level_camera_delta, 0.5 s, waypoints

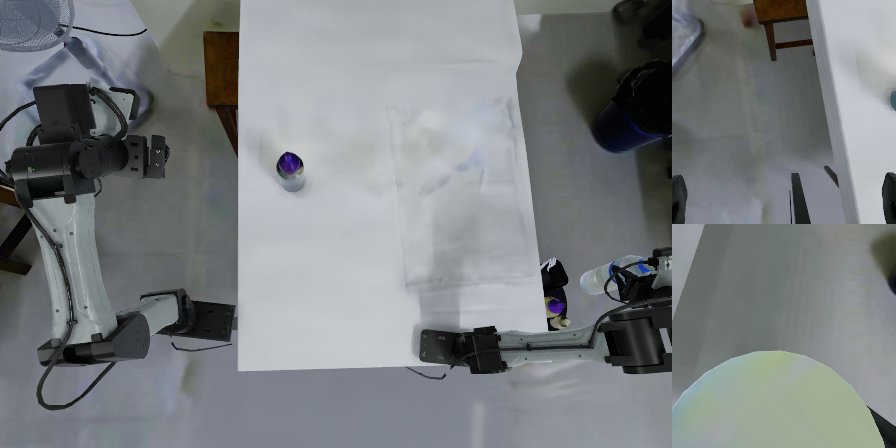R 685 1039 141, -12 70 71, 99 1 16, 62. L -325 762 307, 5 88 47, 99 0 -11, 98. Camera 1081, 2 97 23, 100 -2 0

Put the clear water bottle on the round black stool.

R555619456509508500460 L500500500
